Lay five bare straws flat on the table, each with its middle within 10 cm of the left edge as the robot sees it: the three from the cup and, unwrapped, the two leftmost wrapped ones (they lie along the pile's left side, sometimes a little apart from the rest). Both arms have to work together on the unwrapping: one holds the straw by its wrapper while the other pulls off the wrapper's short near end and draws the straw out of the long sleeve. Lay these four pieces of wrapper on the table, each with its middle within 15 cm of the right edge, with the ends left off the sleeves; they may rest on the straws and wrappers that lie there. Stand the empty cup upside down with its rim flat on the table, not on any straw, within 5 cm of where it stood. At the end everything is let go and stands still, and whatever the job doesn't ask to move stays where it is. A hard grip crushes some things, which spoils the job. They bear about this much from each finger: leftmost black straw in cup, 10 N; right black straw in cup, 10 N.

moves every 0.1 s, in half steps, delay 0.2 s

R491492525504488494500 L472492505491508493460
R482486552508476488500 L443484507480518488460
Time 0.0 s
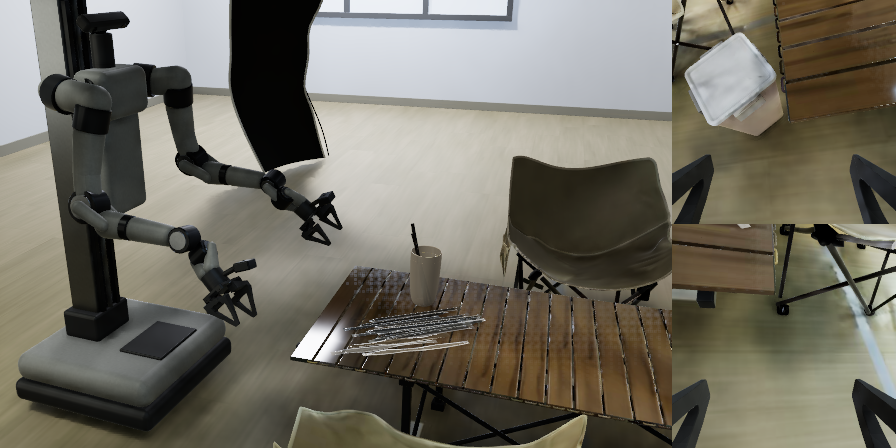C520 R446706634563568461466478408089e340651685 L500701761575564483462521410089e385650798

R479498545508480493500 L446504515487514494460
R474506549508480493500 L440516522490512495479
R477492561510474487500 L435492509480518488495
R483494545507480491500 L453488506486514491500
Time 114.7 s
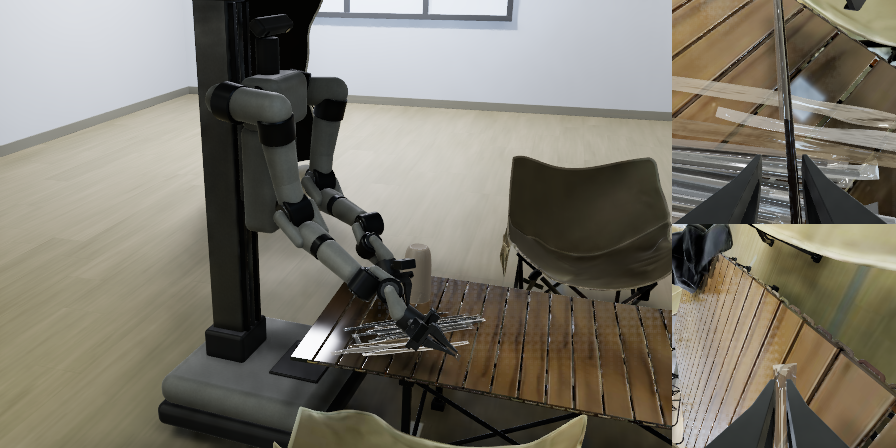C520 R567709598580548465442578476006e474650672 L541710647528569434409497458026e488655750

R494498485 L498504507
R493498488 L499502503
R492498486
R496498489 L501502504
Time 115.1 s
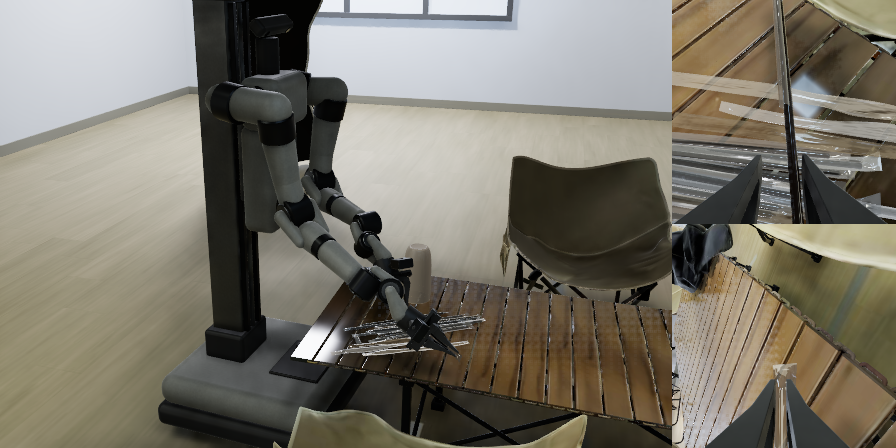C520 R567709598580548465442578476006e475650671 L541710648529570435409499458026e488655752

R496498491 L501502504
R496498491 L501502504
R496498491
R496498491 L501502504
R496498491
R498498494
hold
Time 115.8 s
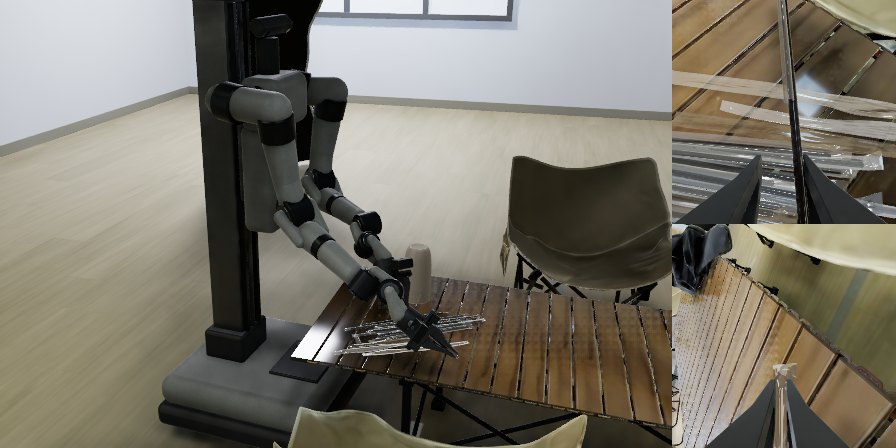C520 R566709597580548465442578476006e475650671 L541710648529570435409499458026e488655752

hold
L497498497500498500520
L495498493500494500520
L491496488498494501512
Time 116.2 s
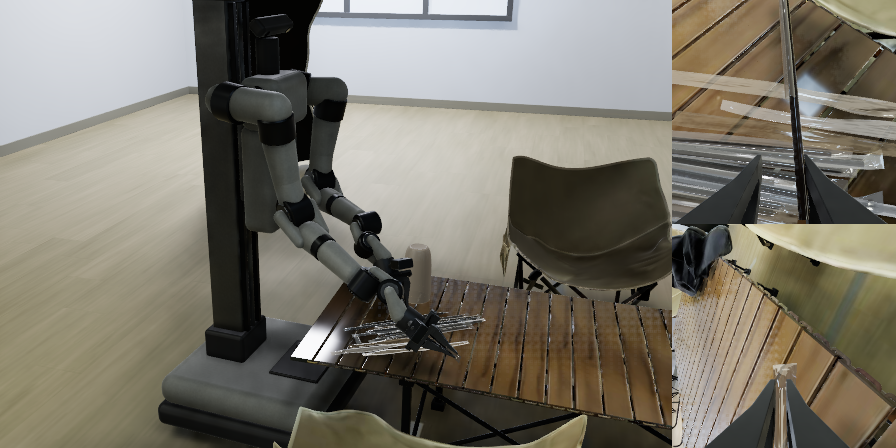C520 R566709596580548464442578476006e475650671 L541710649530570435409500458034e488655751

L490494485499494503500
R498500501 L498492477495496508500
R497500503 L504492473489496515500
R497502508 L505496470484498519500
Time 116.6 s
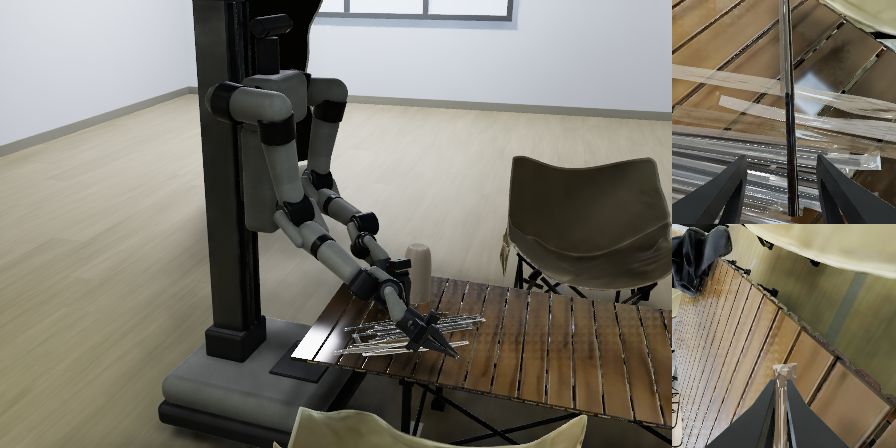C520 R566709596580548464442578476006e475650671 L540710648532571437411500455045e486655750

R497498510 L509498469483498522500
R492504518 L506496466482500524500
R492508523 L509492462482500524500
R495508526 L513488463481500523500
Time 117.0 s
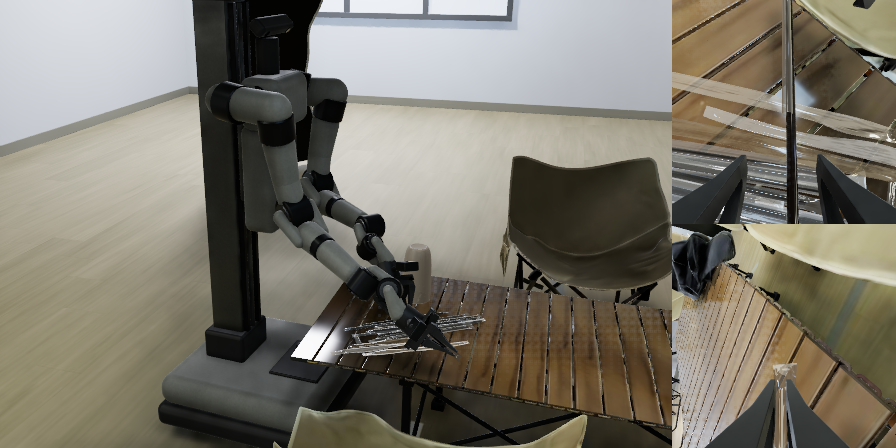C520 R565707595580546462443578475006e474650672 L541711643522569431413482454045e487655746

R494506528 L513486463481498523500
R494506528 L511488463483498522500
R494508528 L510490464481500523500
R493512533 L511484461479500523500
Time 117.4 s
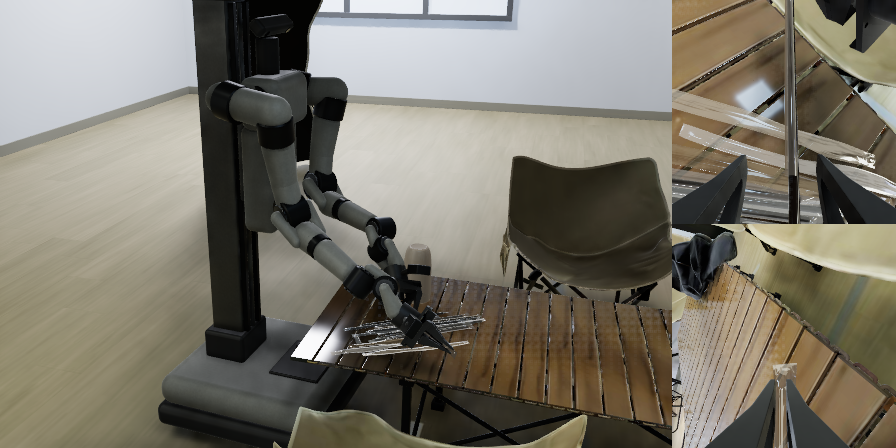C520 R564706598580545461443579475006e472652675 L543711638513565425417465456045e489654741

R492510529 L514486464481498523500
R491508527 L511486463482498520500
R492510529 L511484461482498520500
R493508526e503500525 L511486463486500514482
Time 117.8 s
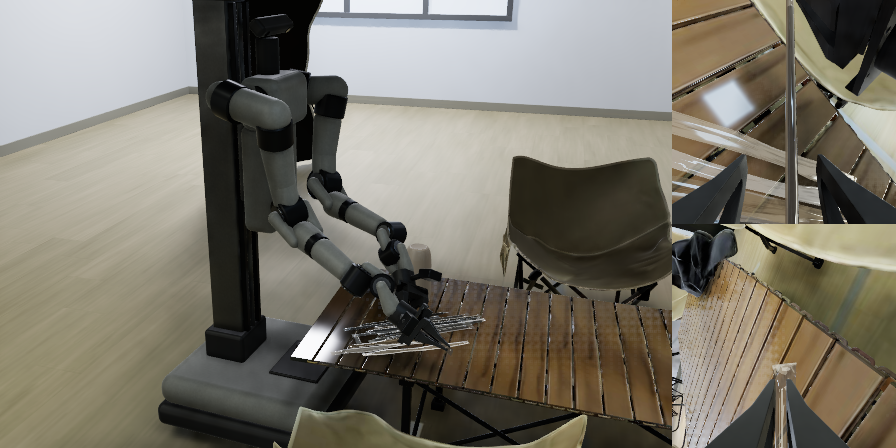C520 R562707601580546462443579475006e470653679 L545711633505558418424449460045e493651735

R495508521e506498521 L512486465490500508482
R500504515 L512484470493500503490
R498504511 L509484479494500500500
R500510515 L510482477
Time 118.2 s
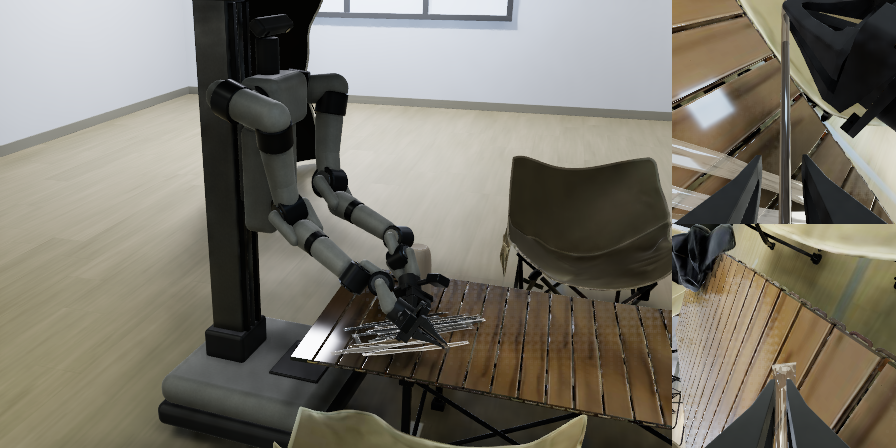C520 R561706603580546462443578475007e470653682 L547712629501554416428442462026e496649731

R500512515 L511484474
R498514518 L512478472494500500500
R500514517 L514474469493500498500
R501514519 L515470468491500499500
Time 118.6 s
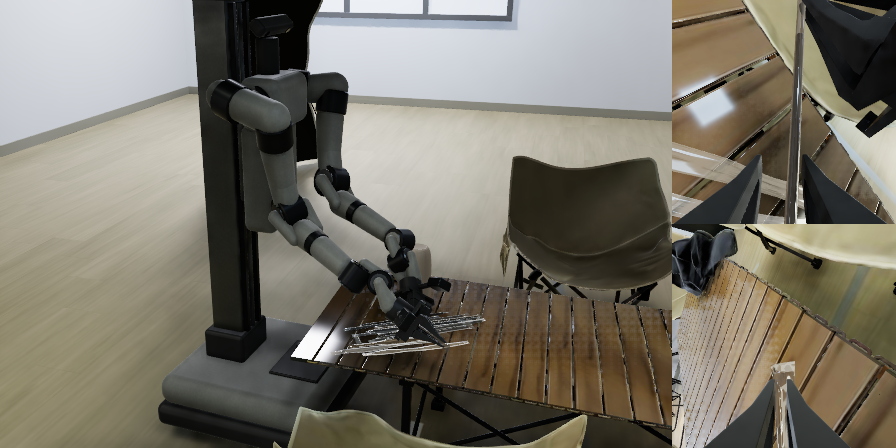C520 R561706602580546461443578475007e470653682 L547714628500556417429442461026e498647729

R502516521505498502500 L512470472491500499475
R501514519 L505478481493500498475
R501508514 L500494494498500501488
R501508513 L500494496498500501495
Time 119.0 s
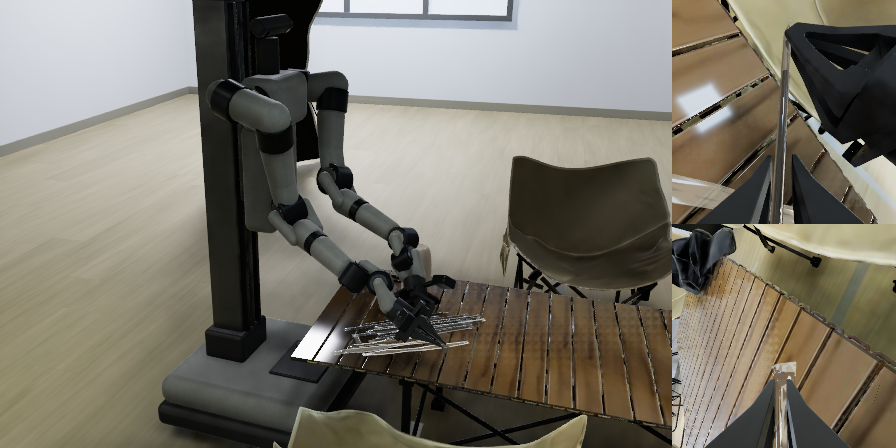C520 R561706603580546461443578475006e470653682 L550709624502553415428442462007e499646727

R501508514 L500494496498500501495
R501508514 L500496496498500501495
R501510514 L500496496
R501510514 L500496494
R501508513 L500496496
R501508513 L500494494
R501508513 L498496494
R501508513 L500496494
R501508513 L500494494
R501508513 L498496494
R503506512 L498494494496500501529
R503506512 L500494494496500501529
R503506512 L500496496498500501522
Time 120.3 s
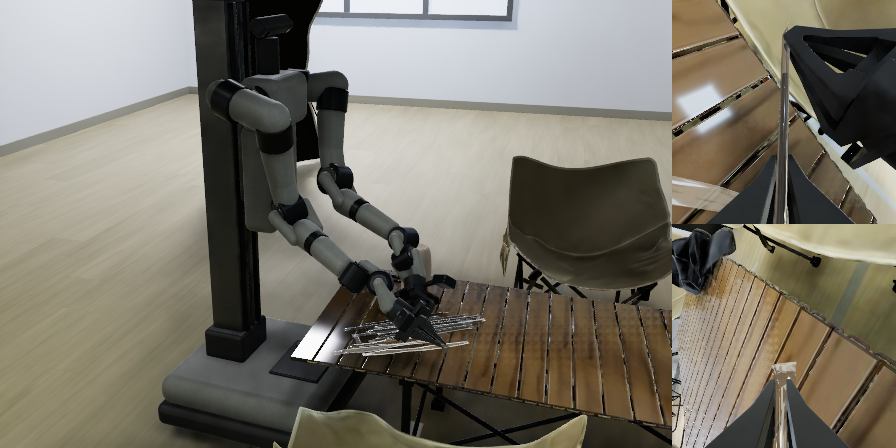C520 R561707603580546461443578475006e470653682 L550709624501553415428442462010e499646727

R502504510 L500494496
R501504508 L500496496
R500504506 L499496496
R501502504 L498496494
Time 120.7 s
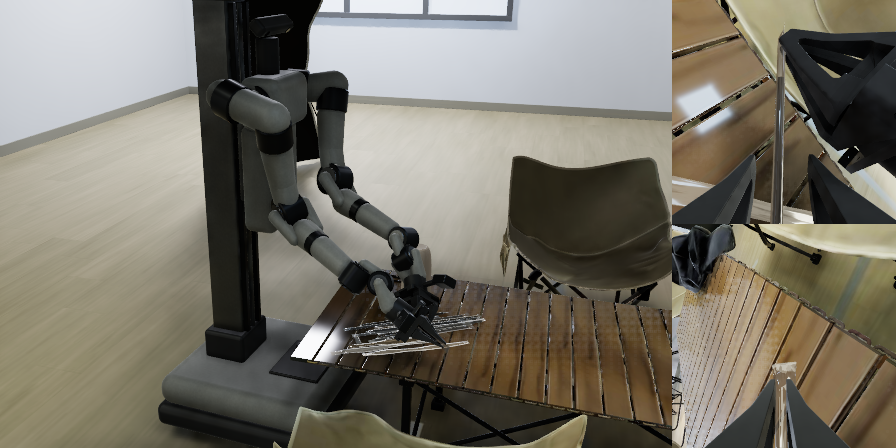C520 R561707605580547462443578476006e470653683 L550709624501553415428442462034e499646727

L500496496
L500496496
L500496496
L500496496
L500494494
L499496496
L499496496
L500496496
L500496496
L500496496
L500496496
L500496496
L498496494
L498496494
L500496496
L500494496
L499496496
L499496496
L500496496
L502494495
L500496496
L500496496
L498496494
L498496494
L500496496
L491496514
L481496533499502503500
L475504546
L471516552504502505500
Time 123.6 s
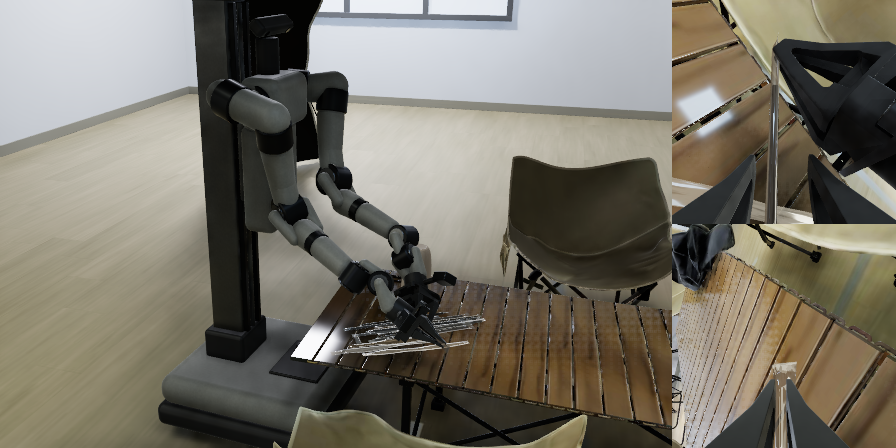C520 R561707605580547463443578476006e470653683 L550707625502552414427442463034e498647728

L466514550504504505500
L473502545
L475502546
L472508550501502504500
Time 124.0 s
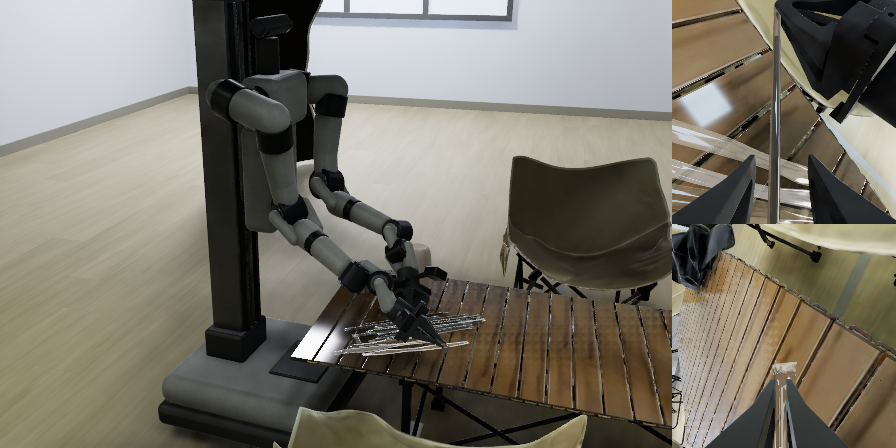C520 R561707605580547463443578476006e470653683 L545708635500554416427442464034e493652738

L470510548504502505500
L473506547
L482502524
L482506524500502504500
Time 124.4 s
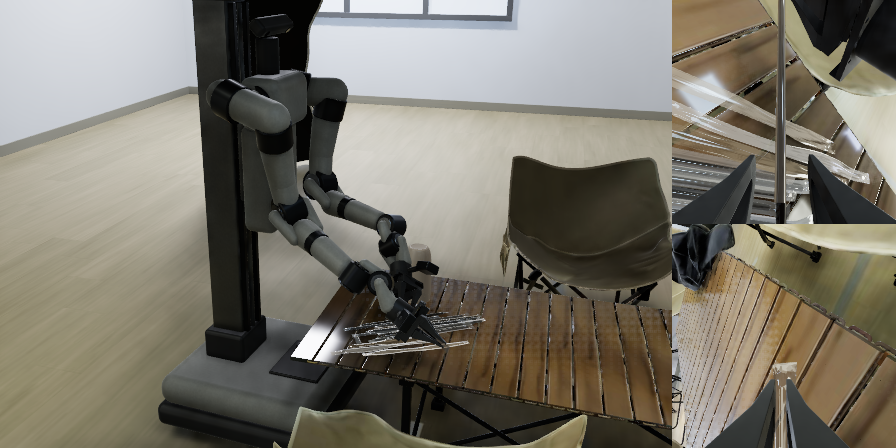C520 R561707605580547463443578476006e470653683 L540708645499555417427443463034e488655747

L482500526
L483502528501502502500
L484504515
L489500511
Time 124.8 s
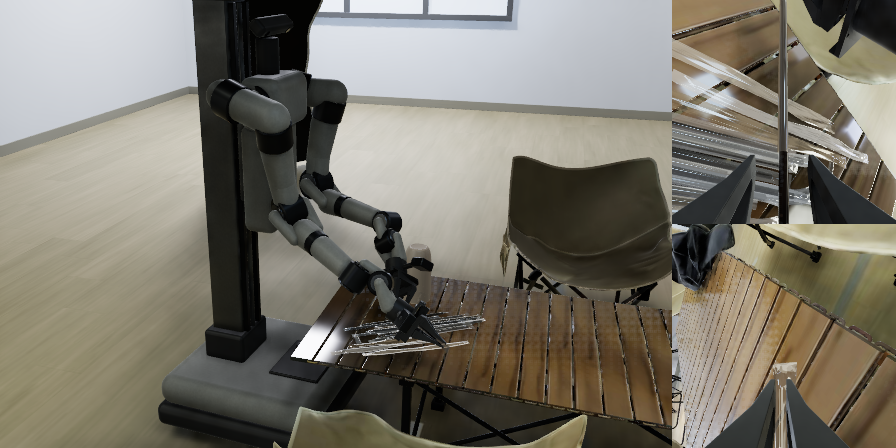C520 R561707605580547463443578476006e470653683 L538710651498557418427443463034e485656752

L489496511
L488500513498502505500
L488502513
L489498511
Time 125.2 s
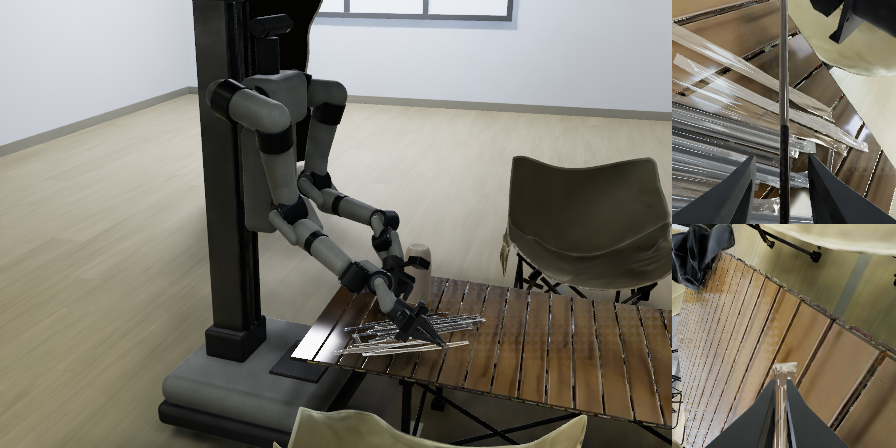C520 R561707605580547463443578476006e470653683 L536710653497557418426443463034e484657754

L489496511
L488498509
L493500503
L496498500
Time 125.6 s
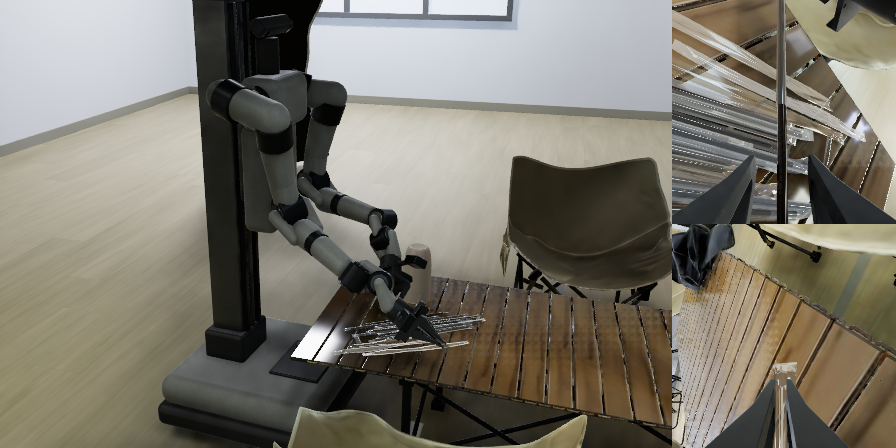C520 R561707605580547463443578476006e470653683 L534710656496557418426443464034e483657757

L497496499
L499496498
L499498498
L497498497
L497498497
L497498497
L499496496
L499496496
hold
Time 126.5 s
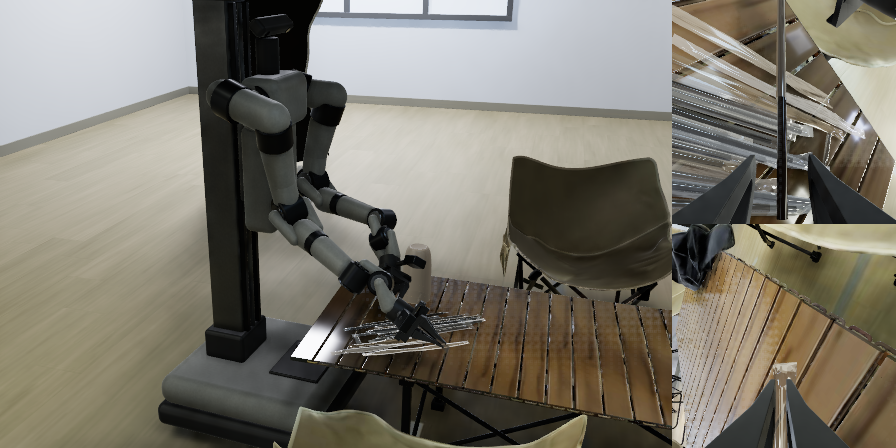C520 R561707605580547463443578476006e470653683 L534710656496557418427443464034e483657757

hold
hold
hold
hold
L501498502500500500481
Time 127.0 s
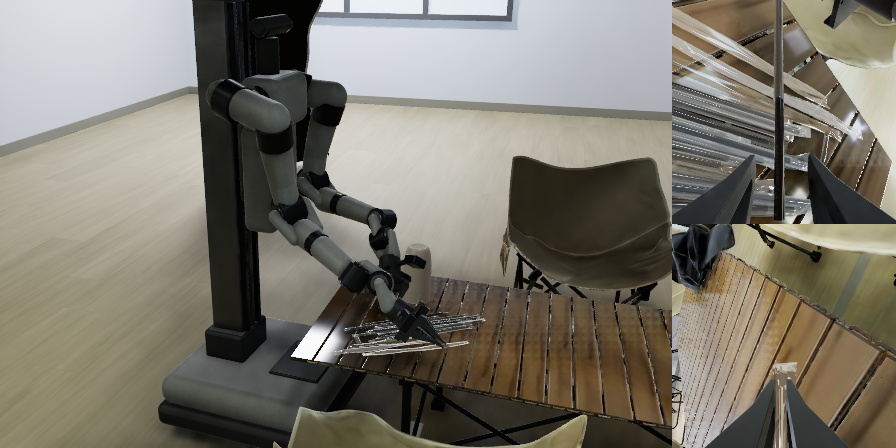C520 R561707605580547463443578476006e470653683 L534709656495556417427442464034e483657757

L501498504500500500481
L501500504500500500490
L501498504
L500498506
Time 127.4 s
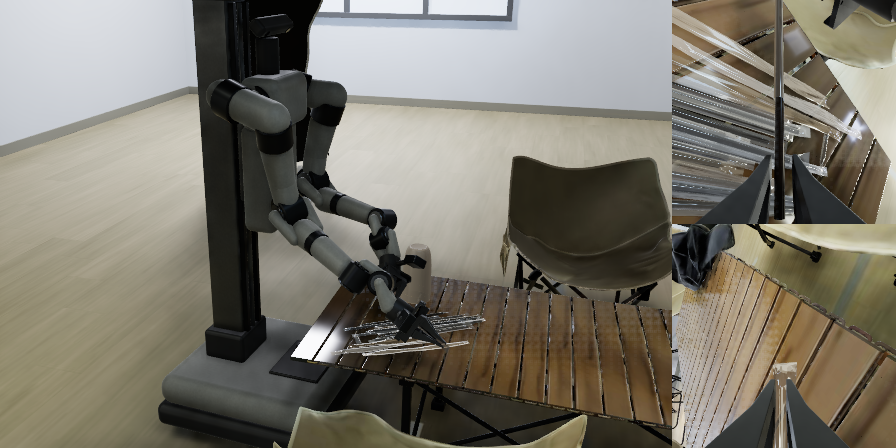C520 R561707605580547463443578476006e470653683 L534709656495556417427441464013e483657757

L500498506
L500502504503502501493
L497502503503502501493
hold
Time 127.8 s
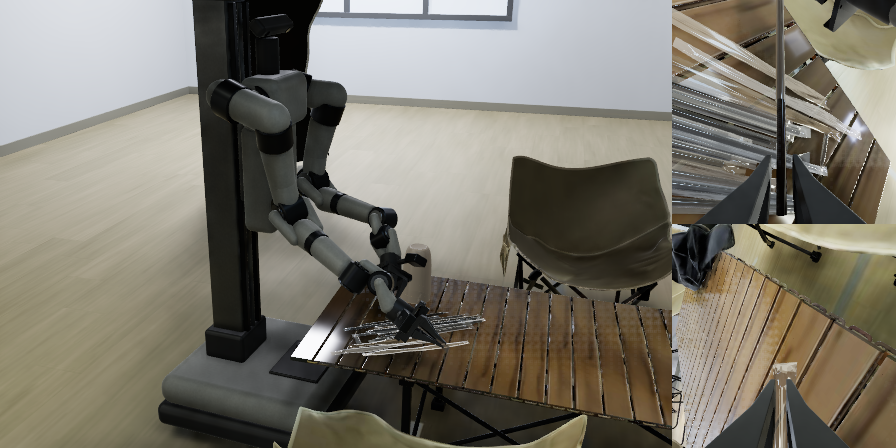C520 R561707605580547463443578476006e470653683 L534709657495556417427441464011e483657758

hold
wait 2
L494502511
L490502519
L488502524
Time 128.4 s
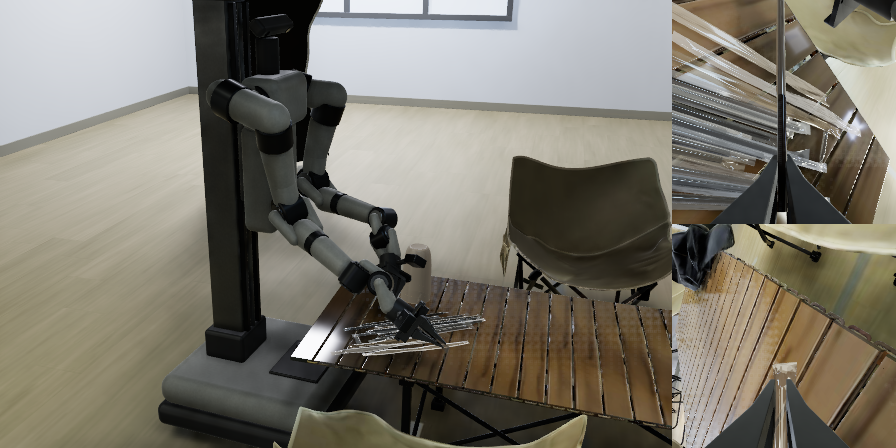C520 R561708605580547463443578476006e470653683 L534709657495556418427441464004e482657759

R500496494 L485508527
R499496492 L483510528
R500488485 L481510529
R502482482495502498500 L478514532
